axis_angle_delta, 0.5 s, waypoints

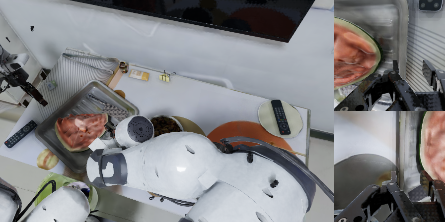R 351 241 91, 18 43 -89, 34 82 46, 40. L 424 596 85, -19 -43 -88, 35 81 -47, 41. Camera 78 -29 951, 45 12 -89, 25 -97 0

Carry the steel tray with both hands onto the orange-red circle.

right position: 0.2 2.5 -4.9; rotation: 0.33 -0.10 -0.94 0.9; gripper: 4.0
left position: -1.1 -2.2 -4.4; rotation: 0.43 0.34 -0.84 0.7
